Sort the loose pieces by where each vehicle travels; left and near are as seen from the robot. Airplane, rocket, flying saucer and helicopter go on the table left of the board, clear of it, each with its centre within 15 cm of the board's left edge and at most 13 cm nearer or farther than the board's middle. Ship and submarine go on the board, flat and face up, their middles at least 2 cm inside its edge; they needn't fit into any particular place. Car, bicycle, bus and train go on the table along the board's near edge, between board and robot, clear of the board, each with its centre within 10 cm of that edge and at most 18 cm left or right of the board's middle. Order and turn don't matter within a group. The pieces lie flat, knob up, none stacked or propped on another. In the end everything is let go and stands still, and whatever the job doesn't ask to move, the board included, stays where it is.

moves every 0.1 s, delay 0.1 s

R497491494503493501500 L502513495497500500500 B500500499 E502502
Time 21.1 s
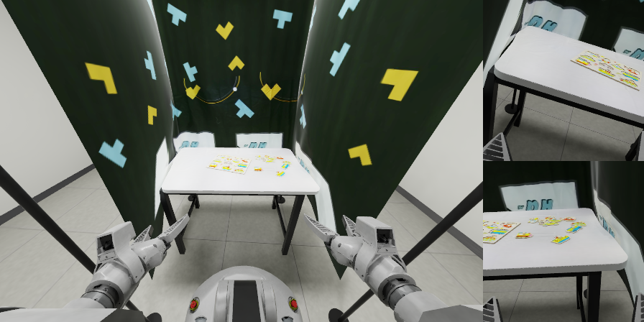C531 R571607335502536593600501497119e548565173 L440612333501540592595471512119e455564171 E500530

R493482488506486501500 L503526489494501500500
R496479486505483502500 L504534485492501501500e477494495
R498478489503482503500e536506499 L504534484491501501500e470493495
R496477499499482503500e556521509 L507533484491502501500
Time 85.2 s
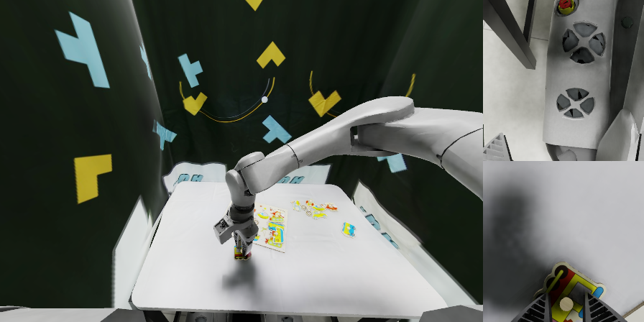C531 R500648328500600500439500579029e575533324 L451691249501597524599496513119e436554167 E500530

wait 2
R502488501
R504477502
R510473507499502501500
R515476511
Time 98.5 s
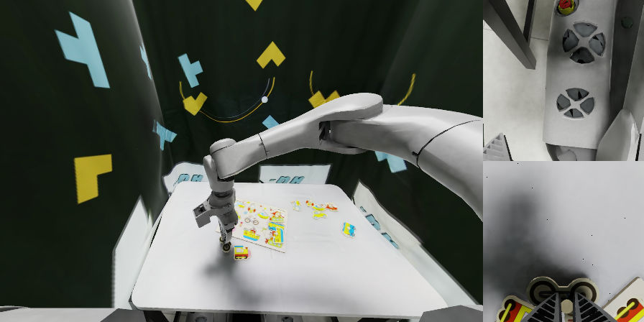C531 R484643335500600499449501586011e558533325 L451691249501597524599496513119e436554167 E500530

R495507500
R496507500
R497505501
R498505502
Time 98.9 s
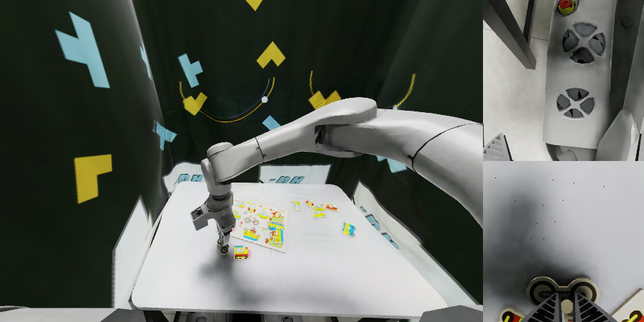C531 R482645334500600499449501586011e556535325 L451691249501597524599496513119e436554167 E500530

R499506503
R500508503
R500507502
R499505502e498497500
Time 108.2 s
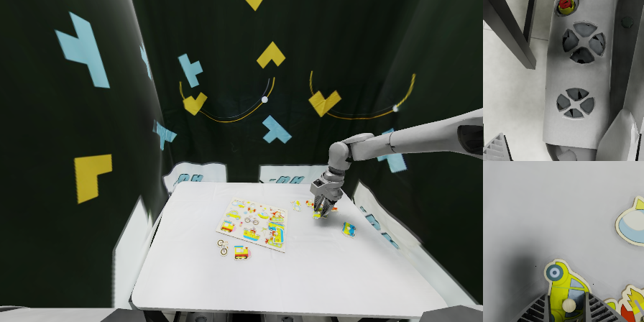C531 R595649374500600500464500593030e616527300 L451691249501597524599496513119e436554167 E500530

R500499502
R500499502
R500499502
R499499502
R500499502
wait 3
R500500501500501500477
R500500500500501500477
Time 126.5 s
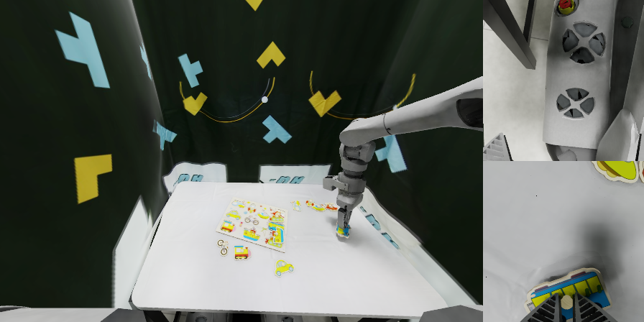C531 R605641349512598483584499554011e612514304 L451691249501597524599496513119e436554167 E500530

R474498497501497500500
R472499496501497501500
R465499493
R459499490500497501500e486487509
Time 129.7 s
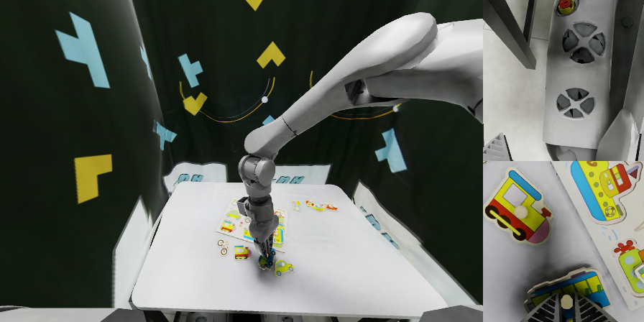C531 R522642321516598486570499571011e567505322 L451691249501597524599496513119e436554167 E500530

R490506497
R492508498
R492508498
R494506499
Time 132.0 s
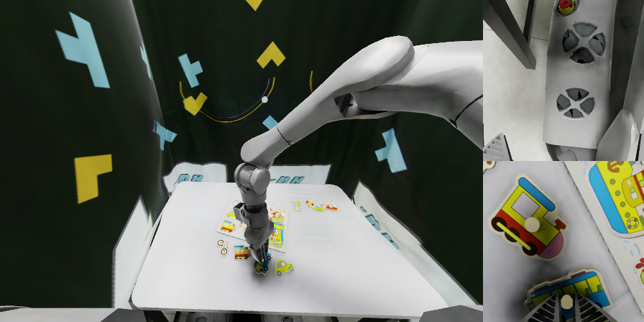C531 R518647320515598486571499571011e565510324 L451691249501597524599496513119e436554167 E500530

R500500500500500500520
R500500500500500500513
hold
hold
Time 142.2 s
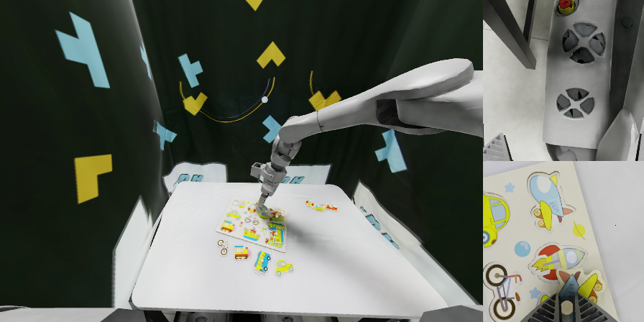C531 R521640378483598510551500586011e587519321 L451691249501597524599496513119e436554167 E500530

R464499496501487500490e480508507
R468499496501489501490e483508506
R472503492499489500490
R467501494500487500490
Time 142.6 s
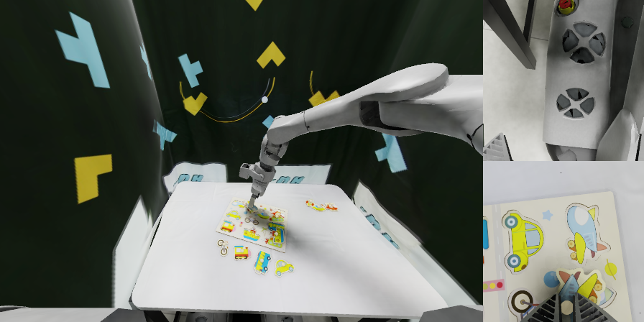C531 R509639377481598508537500593011e580521323 L451691249501597524599496513119e436554167 E500530

R469501495500489500490
R469501495500489500490
R464500495500487500490
R469500495500489501490e480509503
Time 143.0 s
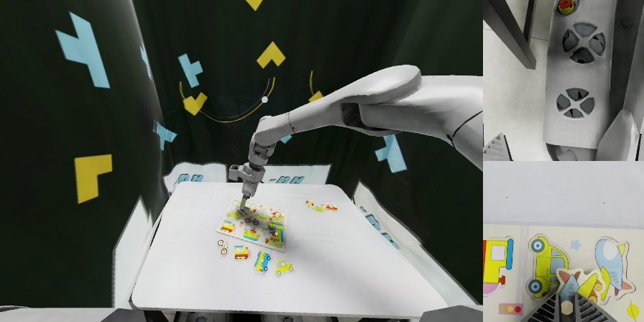C531 R498639374480598504522500598011e571521324 L451691249501597524599496513119e436554167 E500530

R469500495501489501490e481511502
R466501493500487500490
R469501493499489500490
R467501494500489501490
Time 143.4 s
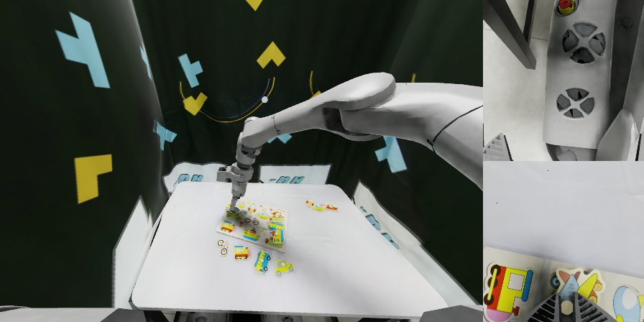C531 R486639372480598501506500600011e562524325 L451691249501597524599496513119e436554167 E500530

R466501494500487500490
R471501493500488500490
R472504494500489500490
R475506495500490500490
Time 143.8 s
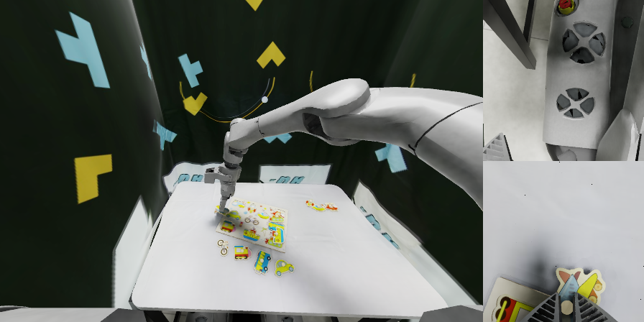C531 R474639370480598498491500600011e552527324 L451691249501597524599496513119e436554167 E500530

R475507494500491500490
R481506495500493500490e485516496
R487508496500496500490e491517497
R490510495
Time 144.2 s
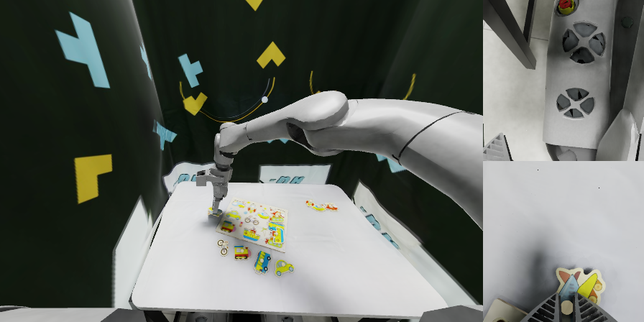C531 R466641369480598497481500598011e544531323 L451691249501597524599496513119e436554167 E500530

R495511496
R495508497
R496506499
R498506499
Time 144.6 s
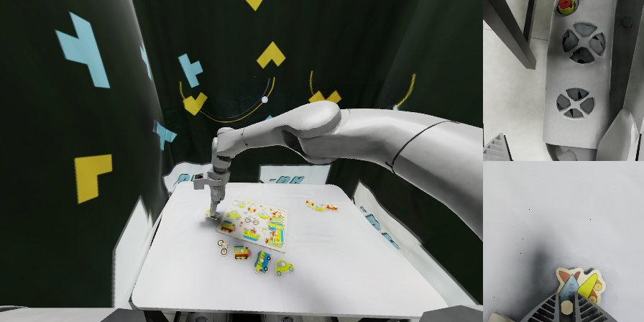C531 R464644368480598496481500598011e542535322 L451691249501597524599496513119e436554167 E500530

R499506499
R500506500
R500507500
R500505500e502510499
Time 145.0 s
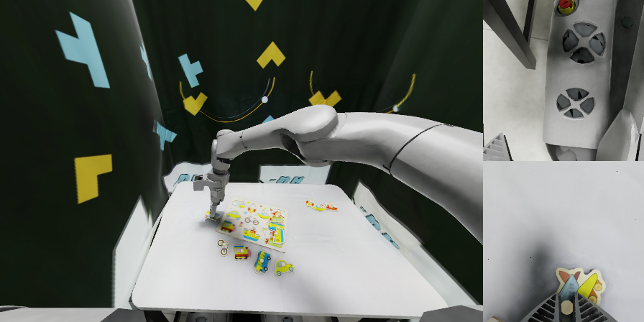C531 R464646368480598496481500598011e541537321 L451691249501597524599496513119e436554167 E500530

R500503500e502508499
R501503497
R501501498
hold
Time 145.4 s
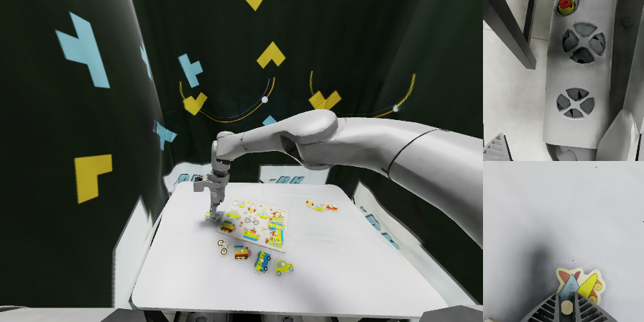C531 R464647368480598496480500598011e542539321 L451691249501597524599496513119e436554167 E500530

hold
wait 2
R500500500500500500520
R500500500500500500520
R500500500500500500518
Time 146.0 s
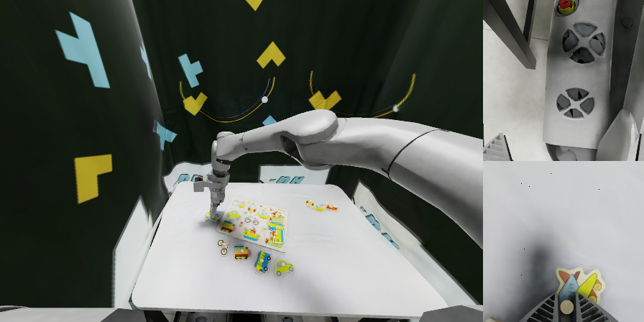C531 R464647368480598496480500598020e542539321 L451691249501597524599496513119e436554167 E500530

hold
hold
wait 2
R502489500
R505478501
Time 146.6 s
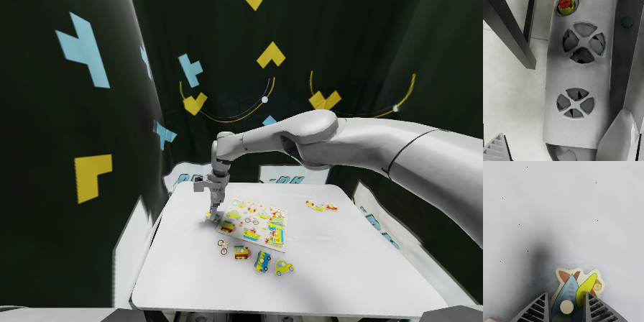C531 R464647368480598496480500598030e542538321 L451691249501597524599496513119e436554167 E500530

R513473505500502500500
R519476506
R528484509501503500500
R533489511501504500500
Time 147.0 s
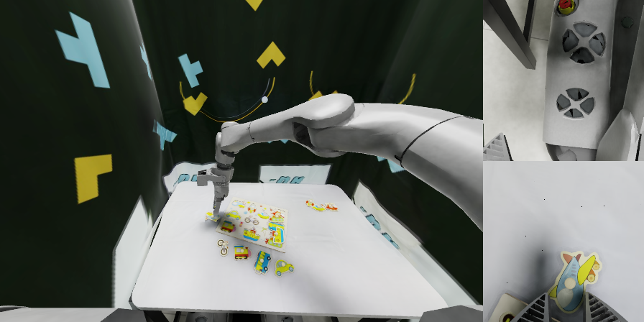C531 R470639368481598495481501598030e548532323 L451691249501597524599496513119e436554167 E500530

R537492511501504499500
R526496508501503499500e521498502
R527498508500503499500e522502501
R532501506499503500500
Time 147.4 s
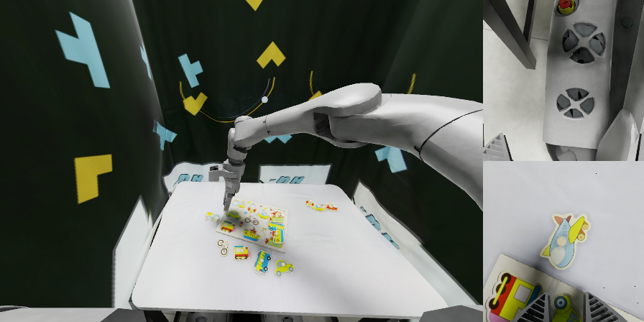C531 R481636372481598497485500599030e559528325 L451691249501597524599496513119e436554167 E500530

R538501507500504499500
R527500507
R527499509
R533499510501502499500
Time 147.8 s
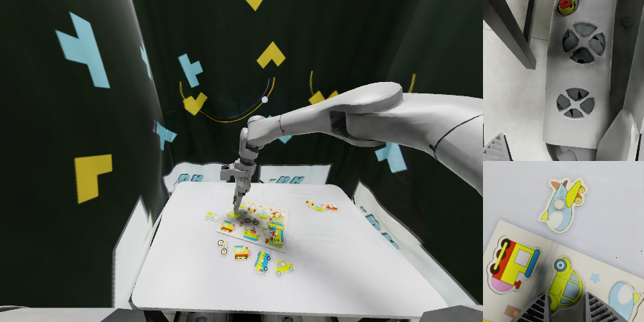C531 R493637373482598497489501599030e568528325 L451691249501597524599496513119e436554167 E500530

R538499510500503499500
R525499507
R525499507501502500500e519502496
R532499507501502500500e523502495
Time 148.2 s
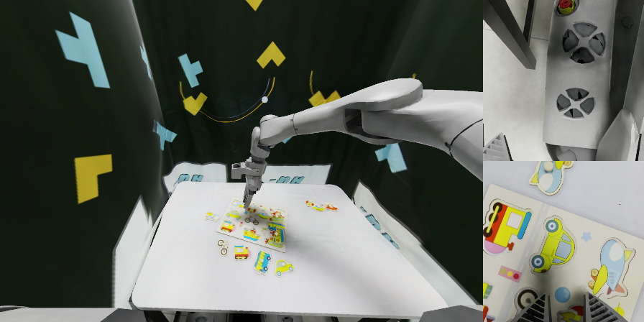C531 R505636377483599498492500600030e575526324 L451691249501597524599496513119e436554167 E500530

R538501506499504499500
R526501504
R525499507501502500500
R532499509501502500500
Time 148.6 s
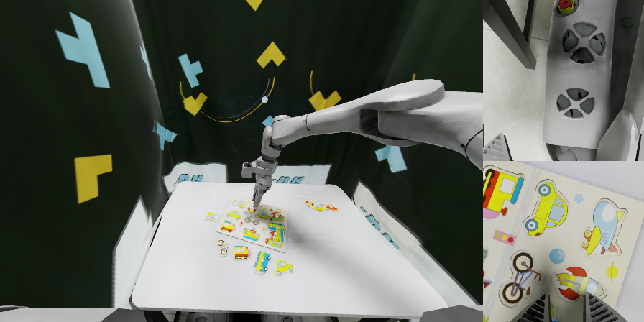C531 R516637378484599498496501600030e583526322 L451691249501597524599496513119e436554167 E500530

R538499510501503499500
R525499506
R525499506500502500500
R531499506500502500500
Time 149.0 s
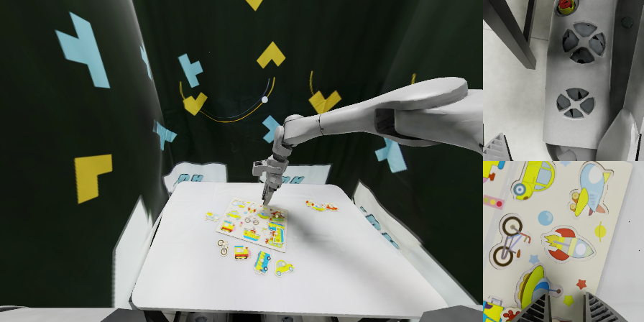C531 R528637381485599499499500600030e589526320 L451691249501597524599496513119e436554167 E500530

R538499509500503499500e518505491
R526499507e512506494
R525501505500503500500
R531500507
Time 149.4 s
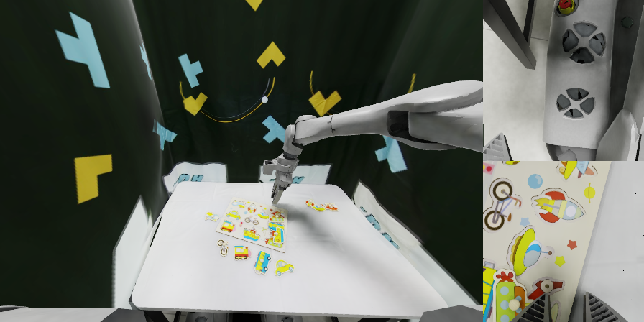C531 R540636383486599500502501600030e595527317 L451691249501597524599496513119e436554167 E500530

R538500509500503499500
R526499507
R526499506501502500500
R532499507501502499500
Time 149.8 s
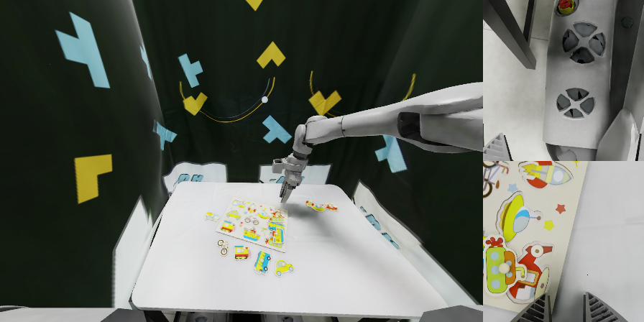C531 R551637386487599500505501600030e599527315 L451691249501597524599496513119e436554167 E500530

R539499509500503499500
R526499507
R527500506500502500500
R532501506500503499500
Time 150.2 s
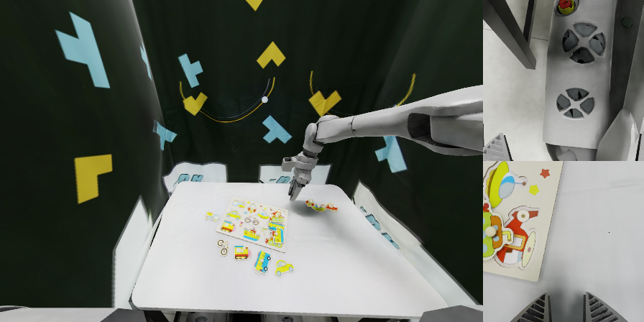C531 R563636389487599501508500600030e602528313 L451691249501597524599496513119e436554167 E500530

R539502507500504499500
R526502504
R527503504500502499500
R531503505
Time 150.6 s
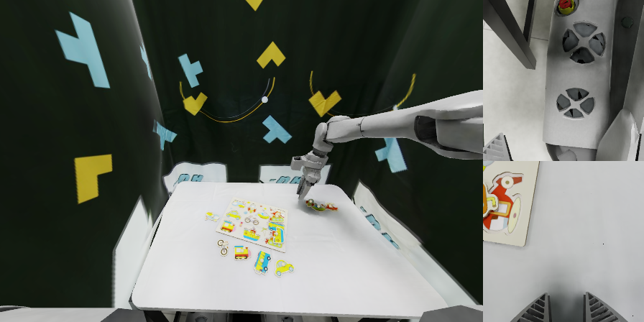C531 R574636391488599501512500599030e604529311 L451691249501597524599496513119e436554167 E500530

R533503505500502499500
R527503504
R515502502
R512505501500501499500
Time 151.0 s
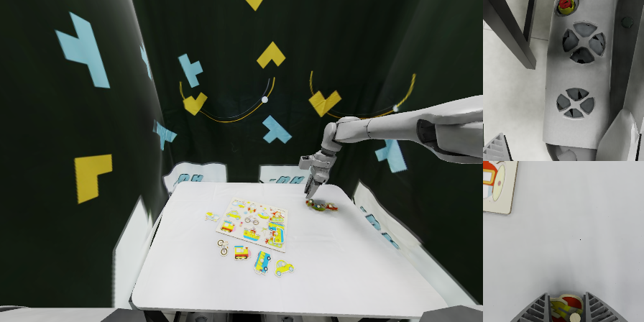C531 R585637393489599502515500599030e605531311 L451691249501597524599496513119e436554167 E500530

R513507501
R514507502
R511506501
R508505501
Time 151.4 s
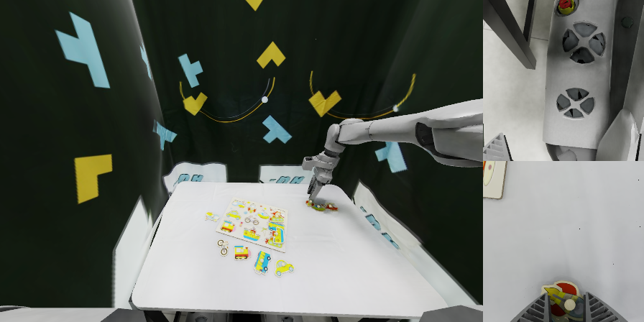C531 R589638394490599502516500599030e605532310 L451691249501597524599496513119e436554167 E500530

R505504500
R502504500
R502505501
R502505501
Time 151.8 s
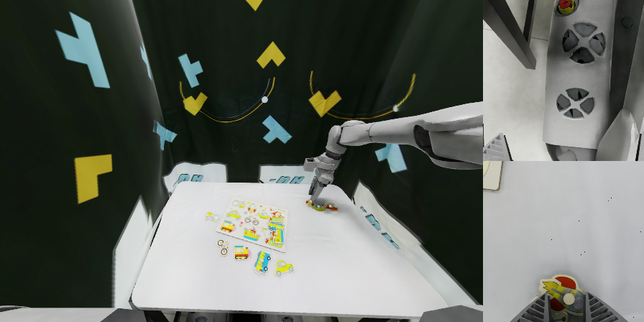C531 R591640394490599502516500599030e605534311 L451691249501597524599496513119e436554167 E500530

R501505501
R501505502
R500503503e497497502
R499501503e498495502
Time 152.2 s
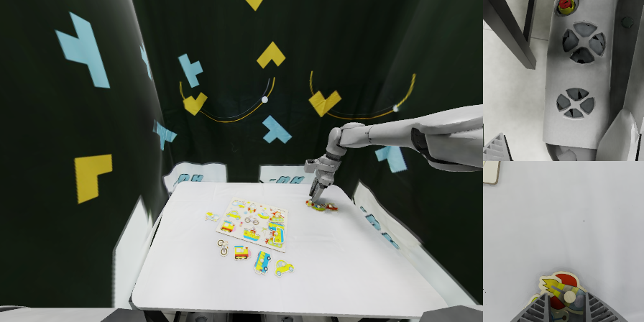C531 R592642393490600501516501599030e604535311 L451691249501597524599496513119e436554167 E500530

R498496505
R498497504
R499499503
R499499502
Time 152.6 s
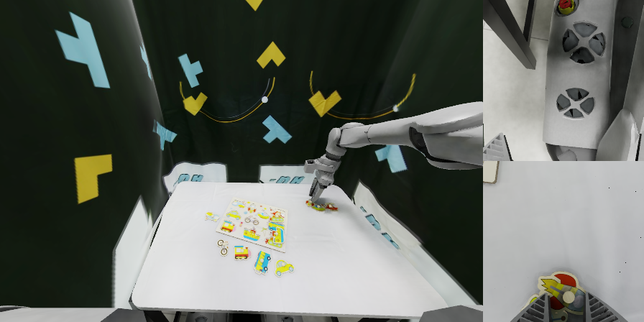C531 R592642394490600501516500599030e604534311 L451691249501597524599496513119e436554167 E500530

hold
hold
hold
hold
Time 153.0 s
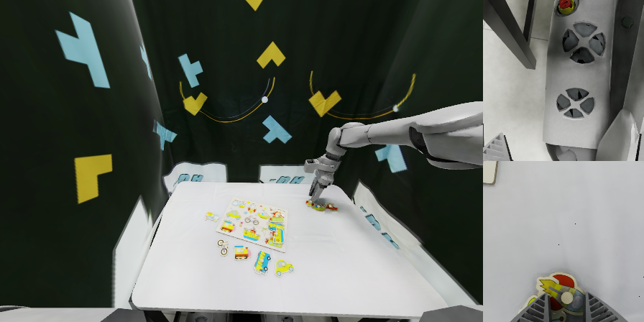C531 R592642394490599502515500599030e604534311 L451691249501597524599496513119e436554167 E500530

R500505500
R500509500
R501511499
R500509499
R499507500
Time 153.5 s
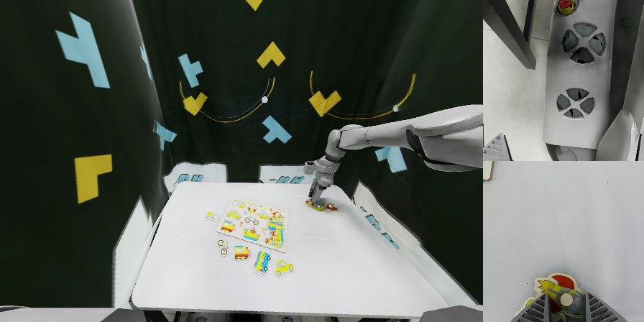C531 R592645394490600502515500599030e603535311 L451691249501597524599496513119e436554167 E500530

R499506500
R499506501
R498506501
R498505501
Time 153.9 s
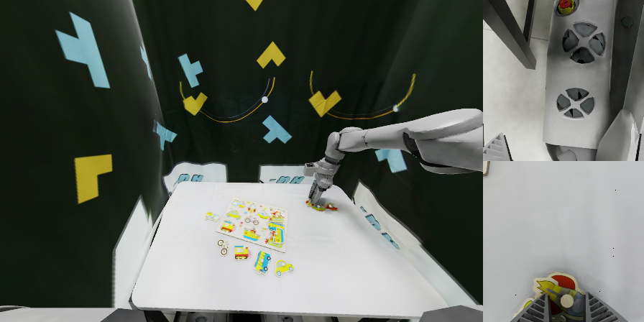C531 R593647394490600502515500599030e603537312 L451691249501597524599496513119e436554167 E500530

R498503500
R498501500
R498501500
hold
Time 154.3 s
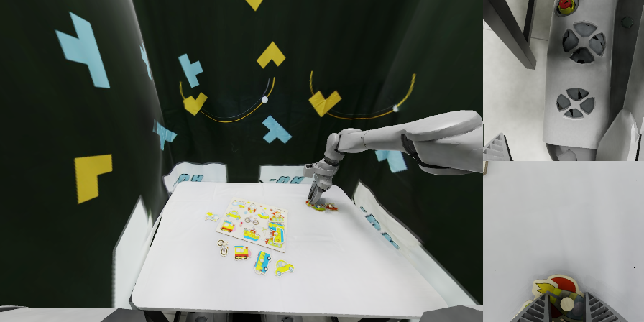C531 R592648394490600502515500599030e602537312 L451691249501597524599496513119e436554167 E500530

hold
R500500501500501501477
R500500500500501500477
R500500499500500500493
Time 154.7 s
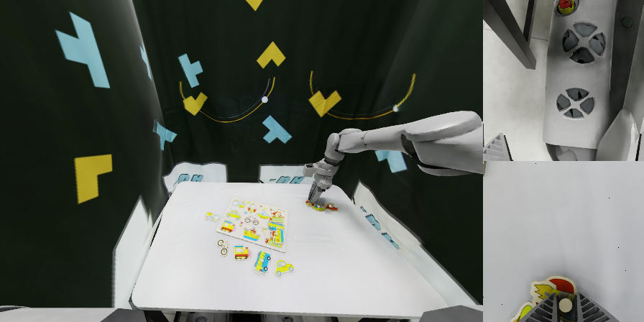C531 R592648395490599502516500599013e602538312 L451691249501597524599496513119e436554167 E500530

hold
hold
hold
R501495500
R501490500
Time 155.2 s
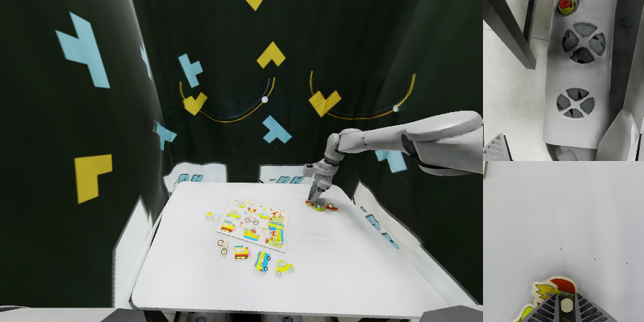C531 R592648395489599502516500599011e603537312 L451691249501597524599496513119e436554167 E500530

R501482500
R502477499
R503484500
R503494500
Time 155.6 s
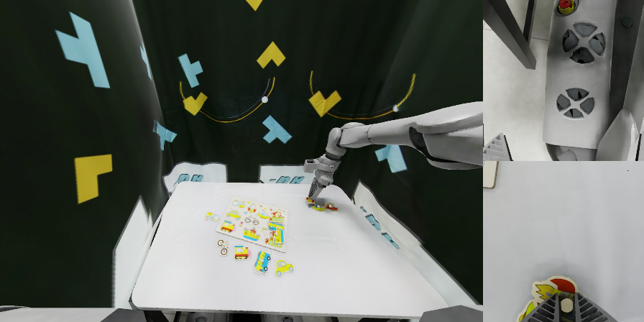C531 R591641395489599502515499599011e604534311 L451691249501597524599496513119e436554167 E500530

R503500498
R503500498
R503500498
R502500499
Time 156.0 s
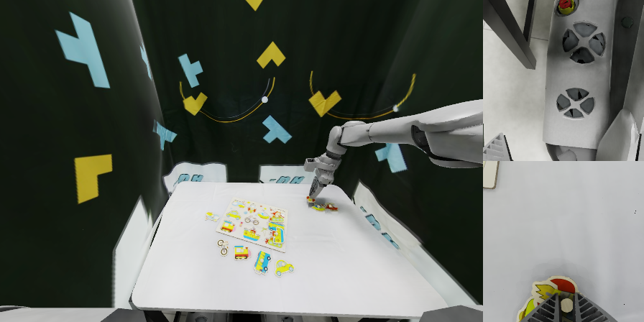C531 R591640395489599502516499599011e604533311 L451691249501597524599496513119e436554167 E500530

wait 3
R486500495500497500490
R472500491500494500490
R464498491500492500490
R476498495500495500490
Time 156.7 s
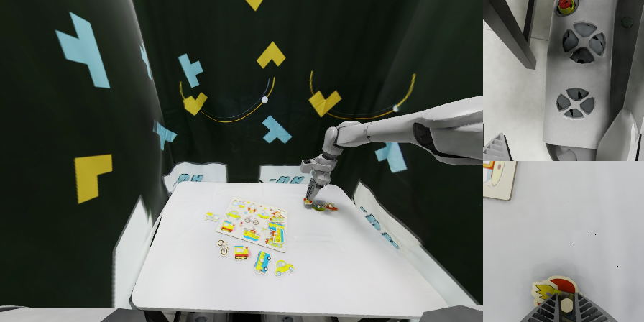C531 R585641392490599501510500599011e605531311 L451691249501597524599496513119e436554167 E500530

R474499495501494500490
R468499493501493500490
R463498491500492500490
R475499495501494500490
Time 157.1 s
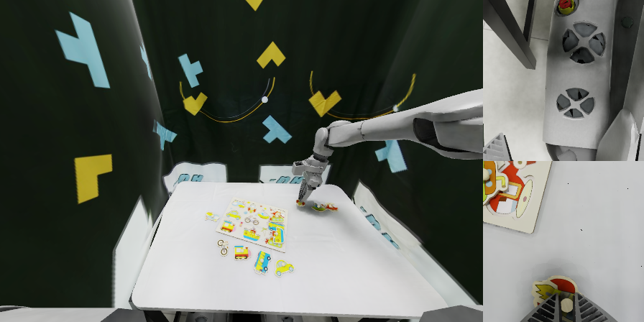C531 R574641388490599500502501600011e604528311 L451691249501597524599496513119e436554167 E500530

R474499495501494500490
R469499492500493500490
R462499491500491500490
R472498496501494501490
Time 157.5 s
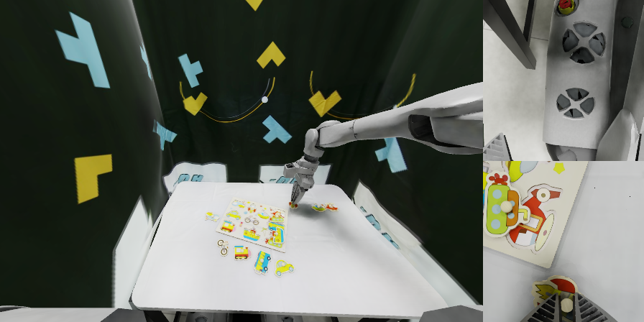C531 R563641384490600498493501600011e602526313 L451691249501597524599496513119e436554167 E500530

R471498496501494501490
R466498494501493501490
R459497492501491501490
R471497495501494501490
